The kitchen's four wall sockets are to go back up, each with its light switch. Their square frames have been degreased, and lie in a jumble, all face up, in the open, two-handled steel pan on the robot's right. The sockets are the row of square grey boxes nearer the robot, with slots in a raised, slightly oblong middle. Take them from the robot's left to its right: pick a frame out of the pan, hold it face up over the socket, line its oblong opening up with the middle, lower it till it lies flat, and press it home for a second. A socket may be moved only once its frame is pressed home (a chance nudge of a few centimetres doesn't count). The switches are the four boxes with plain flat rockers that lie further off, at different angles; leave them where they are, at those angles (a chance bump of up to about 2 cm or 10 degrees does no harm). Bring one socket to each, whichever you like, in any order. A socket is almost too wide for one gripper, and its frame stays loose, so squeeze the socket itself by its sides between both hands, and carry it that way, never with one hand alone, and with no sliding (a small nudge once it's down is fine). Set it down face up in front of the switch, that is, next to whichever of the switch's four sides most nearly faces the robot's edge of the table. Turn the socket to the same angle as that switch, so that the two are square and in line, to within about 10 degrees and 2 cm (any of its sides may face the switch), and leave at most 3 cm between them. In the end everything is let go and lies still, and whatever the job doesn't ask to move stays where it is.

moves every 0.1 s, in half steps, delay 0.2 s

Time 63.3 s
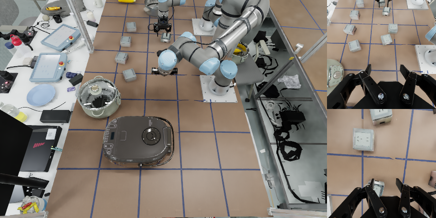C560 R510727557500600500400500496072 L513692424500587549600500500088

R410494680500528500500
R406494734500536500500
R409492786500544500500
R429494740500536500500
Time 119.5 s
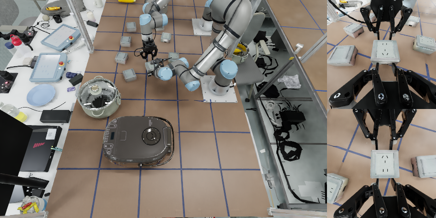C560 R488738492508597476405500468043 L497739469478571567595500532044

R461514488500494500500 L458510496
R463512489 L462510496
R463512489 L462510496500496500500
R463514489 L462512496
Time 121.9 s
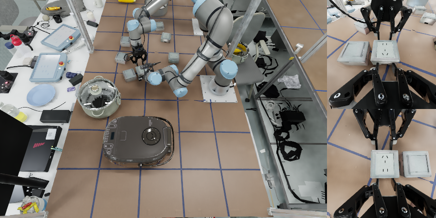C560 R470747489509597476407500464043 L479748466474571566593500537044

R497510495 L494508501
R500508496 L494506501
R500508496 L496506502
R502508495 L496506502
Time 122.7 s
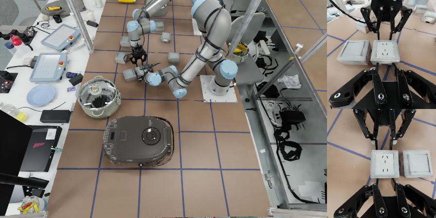C560 R469748489509597476407500464043 L479750466474571566593500537044

R503508496 L499504503
R503506496
R505506496
R505504496
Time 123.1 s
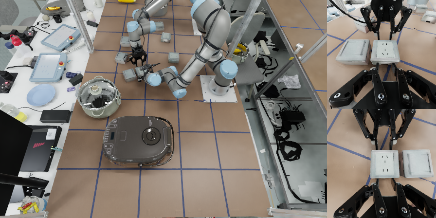C560 R469749489509597476407500464043 L478750466474571566593500537044

R505504496
R505504496
R505504496
R503504501 L503502496
R500504509 L505502491
R499492512 L506490486
R496480515 L507478483
R495454516 L505454482
R495434513 L505432484
R518418522496502500500 L520418499493504499500
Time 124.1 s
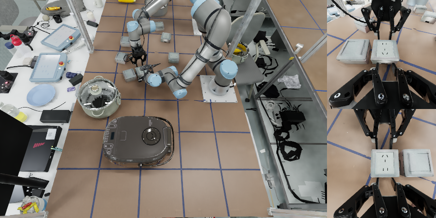C560 R469748490510596475407500464043 L479749465474570566593500537044

R538408532490506498500 L536410514488508499500
R563408542486510498500 L552410528483510497500
R581412551482514495500 L567414541480514496500
R590414556480516496500 L575418548480514496500
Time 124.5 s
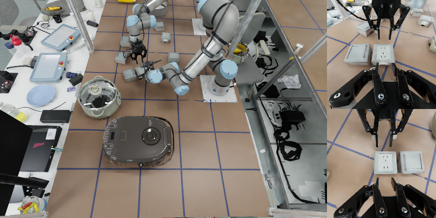C560 R470740492510596474407500464043 L481740465475572565593500536044

R596418560480516496500 L581420551480516496500
R600420562479516497500 L584422552479516497500
R602422561479516497500 L585422554479516497500
R604422562478516495500 L586424556478516495500
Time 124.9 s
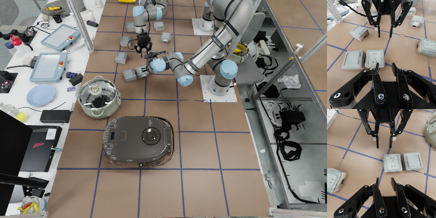C560 R480729499509594466405499470043 L489730470480577560595501530044

R604424562478516495500 L586424556478516495500
R579442548483512497500 L567444541485512496500
R554462533490508498500 L547462528489508496500
R531478518495506498500 L528480515495504498500
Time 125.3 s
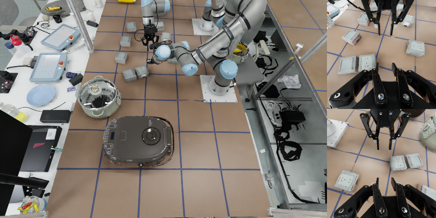C560 R492719506508590457403498476043 L499721477485583554597502524044

R516490510 L514490506
R509496505 L506496504
R504498503
hold
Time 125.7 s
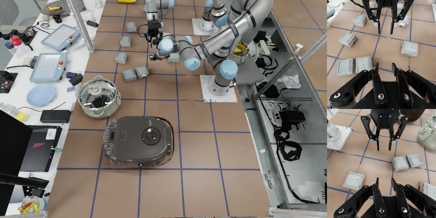C560 R497716509508589454402498479043 L504717480487584552598502521044

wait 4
R502506504
R511520513496502500500
R526540530490506498500
R546562549485510496500
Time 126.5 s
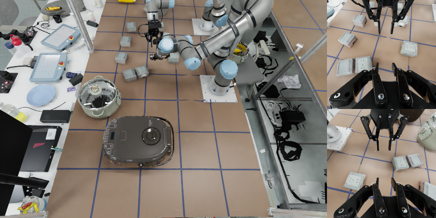C560 R498716509507588454402498480043 L504717480487585552598502521044

R568580567479514495500
R593592579475518494500
R615596588472522494500
R636592591471524494500
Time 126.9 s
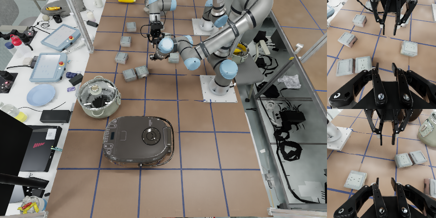C560 R502722514507586449401498484043 L504717480487585552598502521044

R651580589469524495500
R657566579471522496500
R651550566472520498500
R635534552477516498500
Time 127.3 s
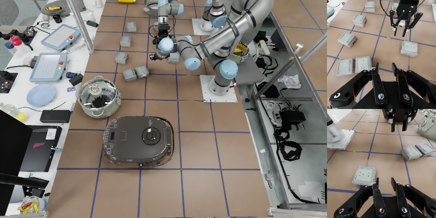C560 R517734525503579438400499493043 L504717480487585552598502521044

R604522536483512497500
R570512524488508499500
R542506513493504499500
R521502507
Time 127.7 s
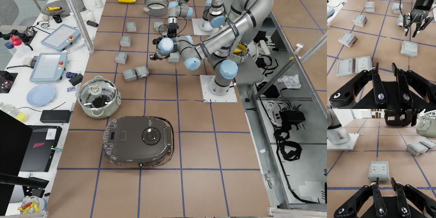C560 R533739532500572431400500501043 L504717480487585552598502521044

R510502502
R504500500
hold
hold
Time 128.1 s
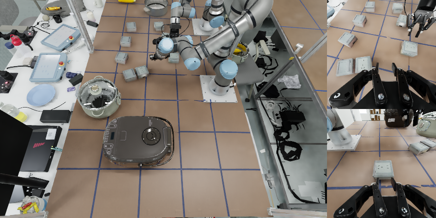C560 R537739533499570429400500502043 L504717480487585552598502521044

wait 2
L518514518495504498500
L565550559481516494500
L627592605466528490500
L683626633452538488500
L659606611460532491500
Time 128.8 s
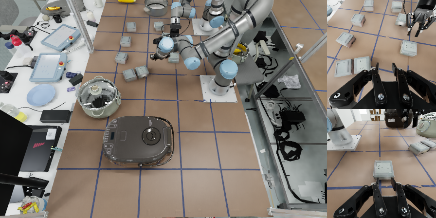C560 R537739533499570429400500502043 L506719482489586550598502519044

L668604598457532494500
L640582572463526498500
L603558547473518500500
L567536527483512502500
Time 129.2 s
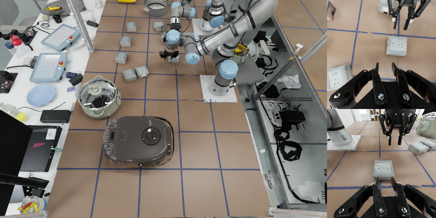C560 R537739533499570429400500502043 L526732496499594535600499504044

L537520515491506500500
L519510506
L509506505
L505504502
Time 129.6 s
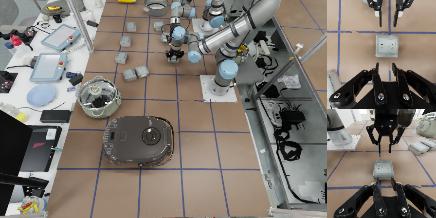C560 R537739533499570429400500502043 L536738501501597526600500498044

hold
hold
hold
hold
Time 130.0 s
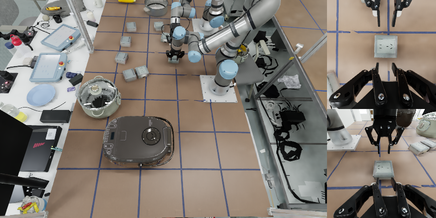C560 R537739533499570429400500502043 L537738501501597526600499498044

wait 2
R500510500 L500508500
R501520497 L503518501
R501526497 L504524503
R503532496 L504528505
R503532496 L503530505
R503532496 L503528505
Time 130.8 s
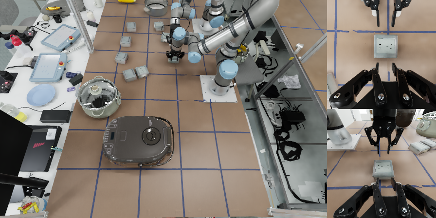C560 R537741533499570429400500502043 L537740501501597526600499498044

R503530496 L503528505
R503528496 L503526505
R503522496 L502520504
R501520497 L500518504
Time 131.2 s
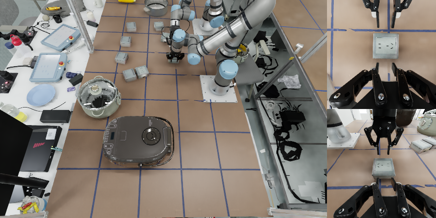C560 R537744532499570429400500502043 L537743502501597526600499498044

R501520497 L500516504
R501518497 L500516504
R501518497 L500516504
R501516497 L502514504
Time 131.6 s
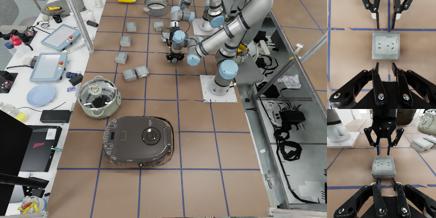C560 R537747532499570429400500502043 L537746502501597526600499498044

R501516497 L502514504
R501512497 L501510502
R501510497 L502510504
R501510497 L500508504
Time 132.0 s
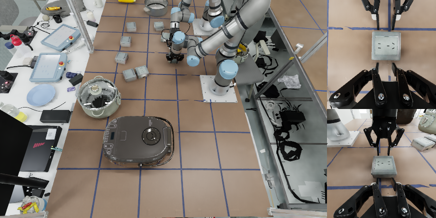C560 R537749532499570429400500502043 L537748503501597526600499498044

R500508496 L500508504
R500508496 L500506504
R500508496 L500506504
R499506494 L501504506
